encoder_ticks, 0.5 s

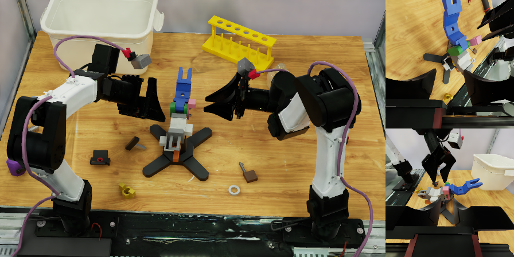R joints 22 106 35 82 -63 9, 292 -20 167, 8 99 9, 100 -8 2, 29. L joints -14 75 48 -24 38 -1, 269 133 143, 34 -71 -62, -53 -69 50, 76. Camera -668 0 1199, 64 2 -77, 3 -100 0
2303,3253,2442,2987,1332,2151,29,1893,2906,2596,1771,2477,2036,76

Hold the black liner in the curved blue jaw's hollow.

2303,3234,2441,2990,1324,2154,29,1931,2951,2655,1516,2217,2033,76
